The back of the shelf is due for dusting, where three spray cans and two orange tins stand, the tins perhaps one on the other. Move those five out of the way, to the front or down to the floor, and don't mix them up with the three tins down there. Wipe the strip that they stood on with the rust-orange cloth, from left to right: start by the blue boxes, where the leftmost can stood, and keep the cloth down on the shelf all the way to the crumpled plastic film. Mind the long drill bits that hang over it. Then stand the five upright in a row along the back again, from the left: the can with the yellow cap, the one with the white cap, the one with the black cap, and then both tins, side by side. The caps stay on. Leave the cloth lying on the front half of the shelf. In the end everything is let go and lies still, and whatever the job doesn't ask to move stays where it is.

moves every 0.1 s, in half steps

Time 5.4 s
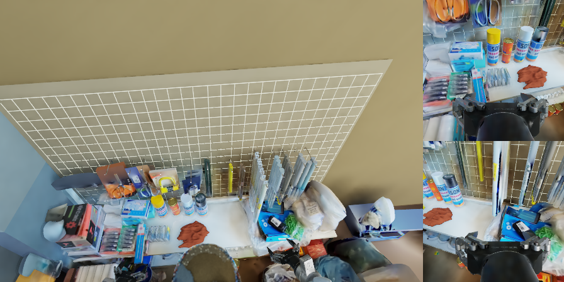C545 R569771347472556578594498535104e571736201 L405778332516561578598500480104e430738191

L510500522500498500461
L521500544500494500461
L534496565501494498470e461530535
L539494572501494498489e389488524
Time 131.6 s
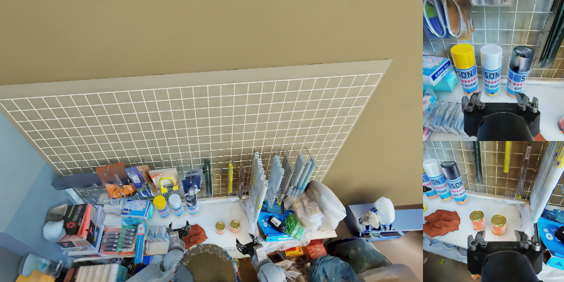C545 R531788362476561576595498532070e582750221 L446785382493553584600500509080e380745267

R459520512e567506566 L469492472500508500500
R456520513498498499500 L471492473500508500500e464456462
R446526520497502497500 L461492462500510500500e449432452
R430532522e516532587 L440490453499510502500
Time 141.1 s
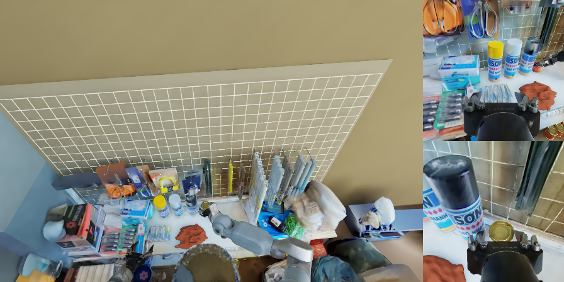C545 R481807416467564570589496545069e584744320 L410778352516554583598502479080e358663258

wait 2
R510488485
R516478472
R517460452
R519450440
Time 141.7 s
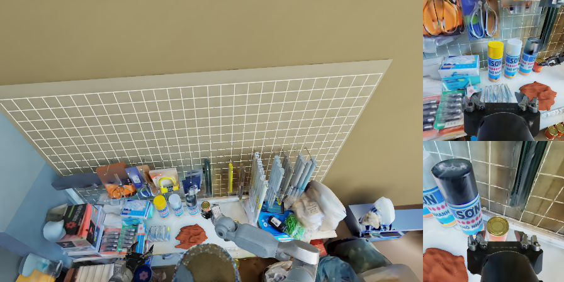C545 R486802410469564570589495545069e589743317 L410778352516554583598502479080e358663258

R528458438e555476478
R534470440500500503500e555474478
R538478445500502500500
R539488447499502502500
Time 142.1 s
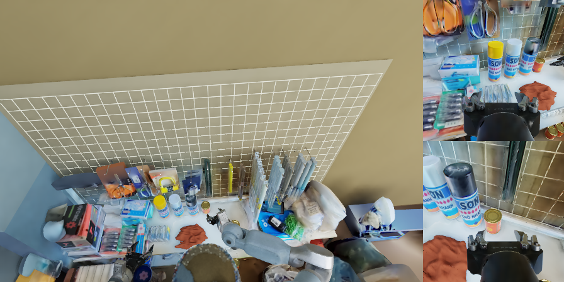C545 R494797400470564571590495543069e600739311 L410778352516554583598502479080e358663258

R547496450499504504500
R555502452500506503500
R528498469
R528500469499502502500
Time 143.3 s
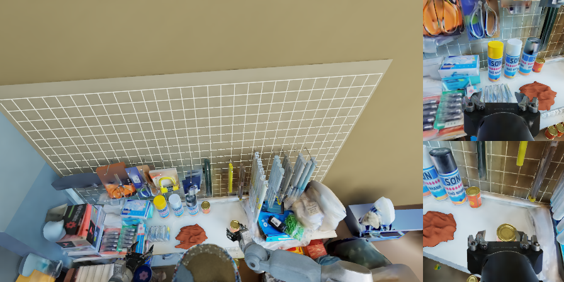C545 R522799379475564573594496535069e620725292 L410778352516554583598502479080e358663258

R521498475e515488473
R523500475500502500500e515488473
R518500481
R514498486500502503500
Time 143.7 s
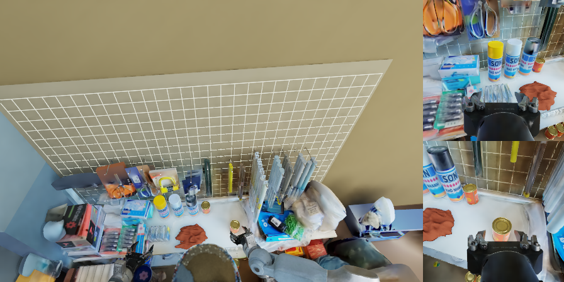C545 R526799376476564573594496534069e623723288 L410778352516554583598502479080e358663258

R510498488
R506498490
R505498491
R506500490
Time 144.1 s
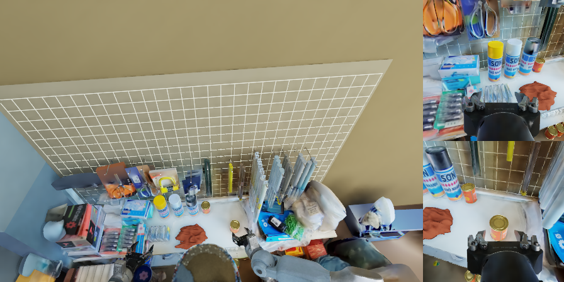C545 R529799374476564573594497533069e625721286 L410778352516554583598502479080e358663258

R506500490500502500500
R505500491
R498498493
R497498497
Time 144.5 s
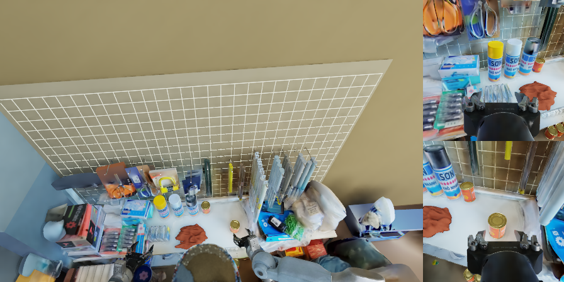C545 R530800373478564574595496532069e625720286 L410778352516554583598502479080e358663258

R496498499
R496498499
R496498499
R496498499
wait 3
R489518519502500501506
R482532534502500501506
R489538538500500500505
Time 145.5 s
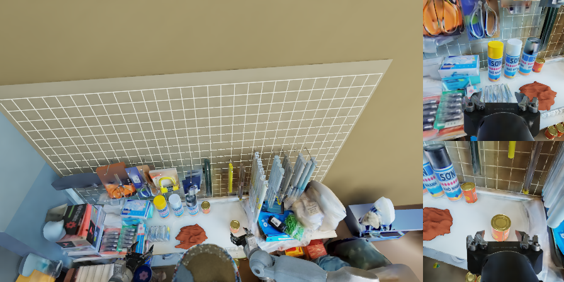C545 R527803376476563574594498533074e623724287 L410778352516554583598502479080e358663258

R495530535
R497524531
R497518526
R500514521
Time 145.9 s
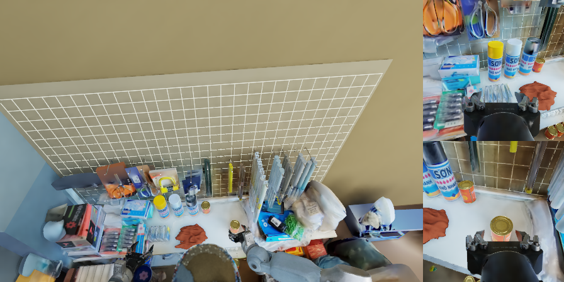C545 R525807381476563574594498533075e620728290 L410778352516554583598502479080e358663258

R500510516
R501508514
R500508513
R501508514
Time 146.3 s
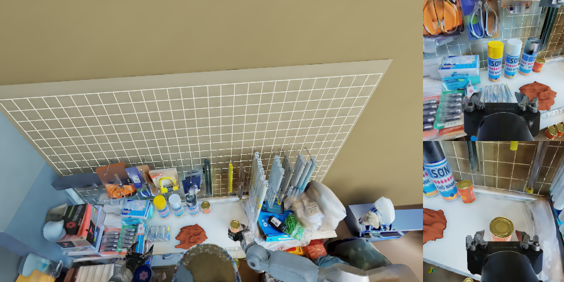C545 R524809384476563574594498533075e618729291 L410778352516554583598502479080e358663258

R498508514
R501506514
R501504511
R504502508e497510495
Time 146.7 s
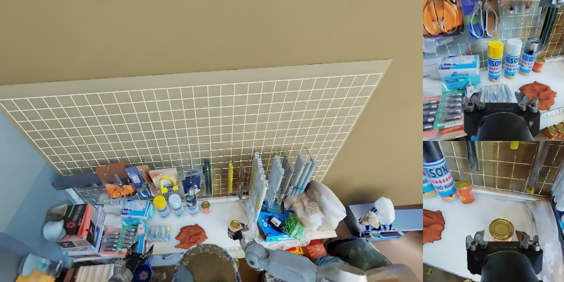C545 R524810386476563574594497533075e617731292 L410778352516554583598502479080e358663258

R502502504e497508495
R502504501
R502504501
hold
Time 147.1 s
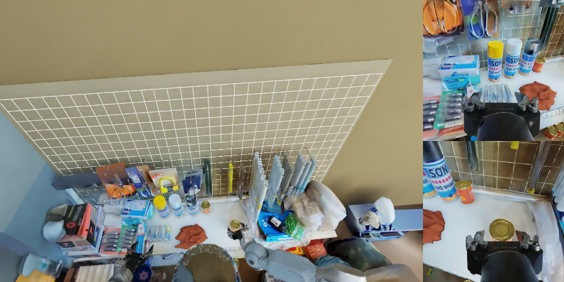C545 R524810386476563574594497533075e617731291 L410778352516554583598502479080e358663258

hold
hold
hold
R502500501500500500460
R502500501500500500460
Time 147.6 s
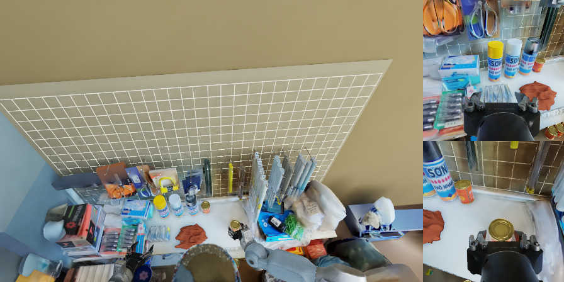C545 R524810386476563574594497533060e617731291 L410778352516554583598502479080e358663258

R500500500500500500460
R501500498500500500460
R501500498500500500460
R501500498500500500460
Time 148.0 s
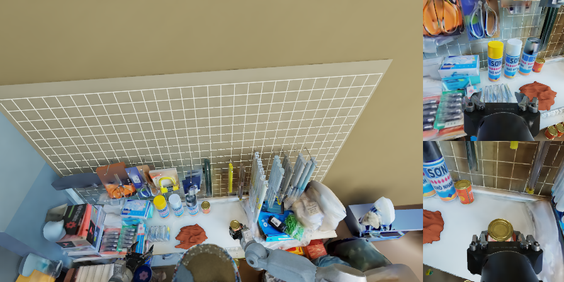C545 R524810386476563574594497533055e617731291 L410778352516554583598502479080e358663258

R500484497
R499466494
R479460522
R460464548502502501490
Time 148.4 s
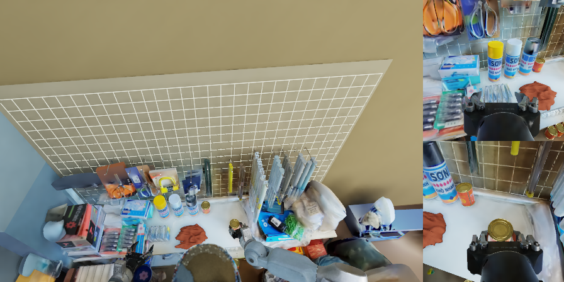C545 R522806387477564573595497532055e616731293 L410778352516554583598502479080e358663258

R450472563
R455482564
R460488563502504501490e452540530
R462490565e449540530
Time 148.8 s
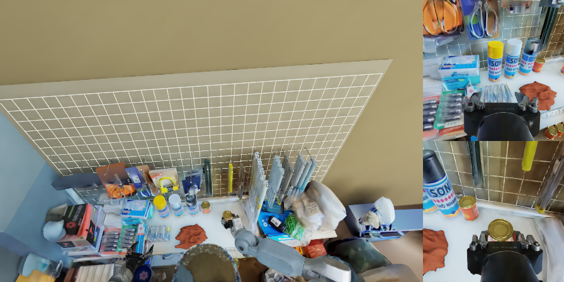C545 R513803399477564574595498531055e607739300 L410778352516554583598502479080e358663258

R460490563
R465490557501504498490
R466490553
R469494547
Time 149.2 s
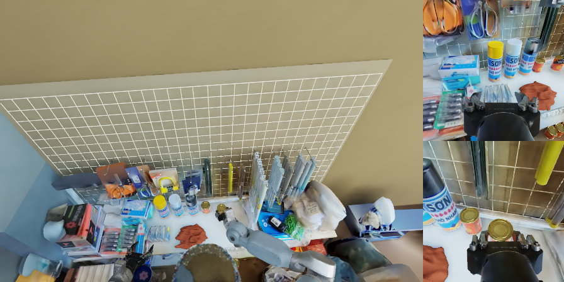C545 R505802409479564574595497530055e599744307 L410778352516554583598502479080e358663258

R475494542
R485494527
R489502519
R492510519
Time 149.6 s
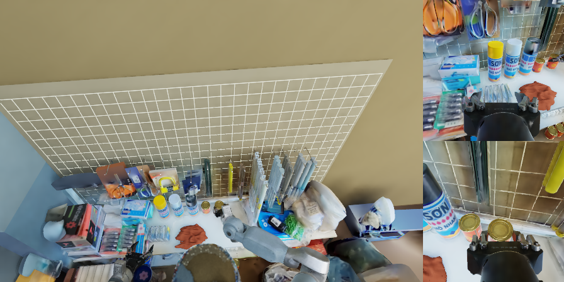C545 R502803414479564574596497529055e594745310 L410778352516554583598502479080e358663258

R489510519e488494521
R492508516e492490522
R493504512
R494506508
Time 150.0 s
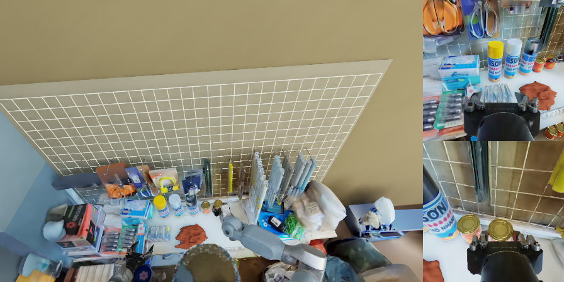C545 R501805416479564574596497529055e593744313 L410778352516554583598502479080e358663258

R495506506
R496508507
R496506507
R496504505
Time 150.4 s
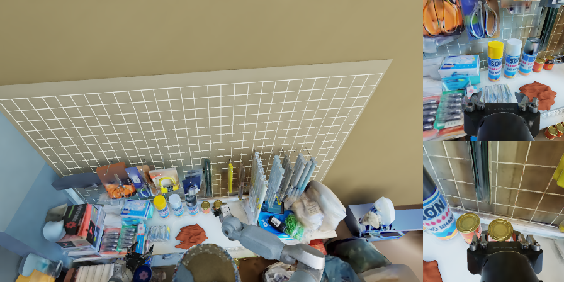C545 R501807417479564574596497529055e592744313 L410778352516554583598502479080e358663258

R496498505
R497498503
hold
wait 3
R497498500502502501516
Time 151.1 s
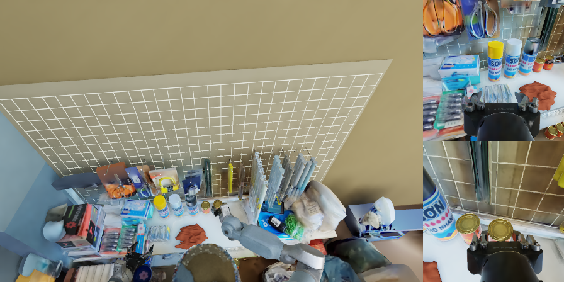C545 R501807417479564574596497529055e592744313 L410778352516554583598502479080e358663258

R497498500502502501516
R498500499500500500514
R503502500500500500505
hold
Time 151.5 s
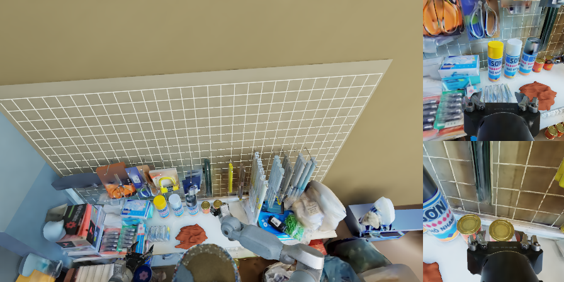C545 R500807417479563575596498529069e592745313 L410778352516554583598502479080e358663258

hold
hold
R506490487
R510478472
R508466452
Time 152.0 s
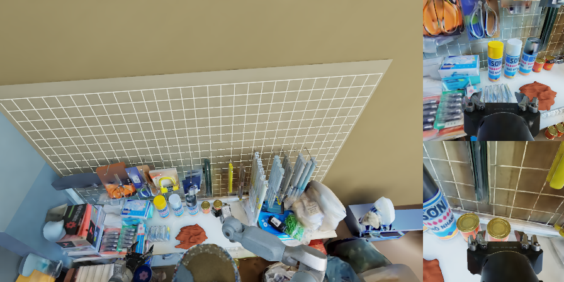C545 R503804414480563575596497528069e594744311 L410778352516554583598502479080e358663258

R509458442
R506444430
R507432423
R499424421
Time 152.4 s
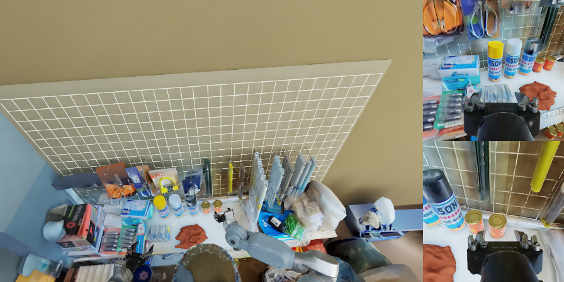C545 R506793401481563575596497528069e602741306 L410778352516554583598502479080e358663258

R497420422
R494418422
R496418424
R493448452
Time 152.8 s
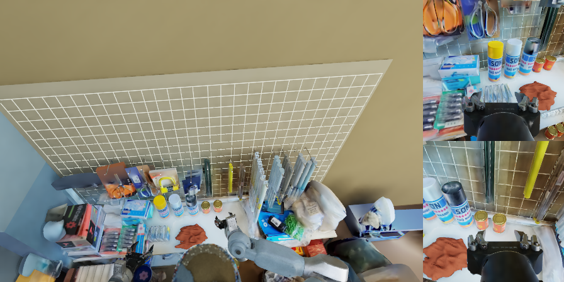C545 R507779387480563575596497528069e607738302 L410778352516554583598502479080e358663258

R491480482e506490505
Re502492507
hold
hold
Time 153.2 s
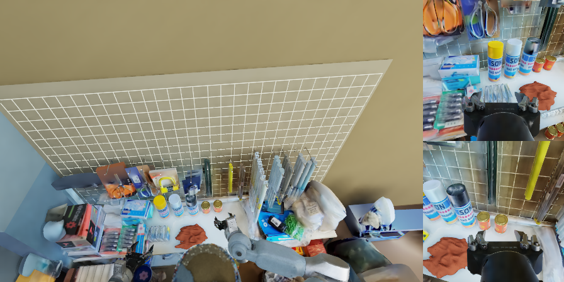C545 R506777386479563575596497529069e608737302 L410778352516554583598502479080e358663258

hold
hold
hold
hold
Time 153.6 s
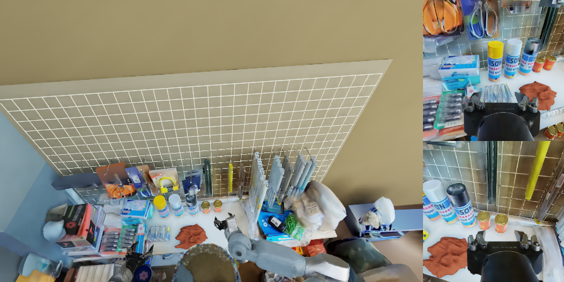C545 R506777386479563575596497529069e608737302 L410778352516554583598502479080e358663258

hold
hold
hold
hold
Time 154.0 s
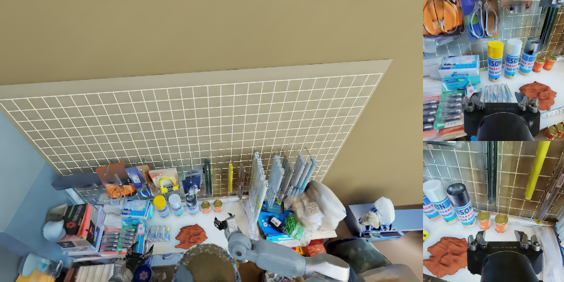C545 R506777386479563575596497529069e608737302 L410778352516554583598502479080e358663258

hold
hold
hold
hold
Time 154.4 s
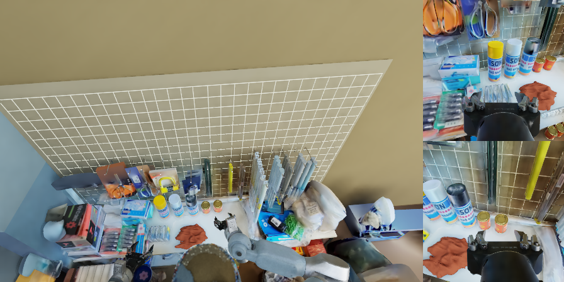C545 R506777386479563575596497529069e608737302 L410778352516554583598502479080e358663258

done
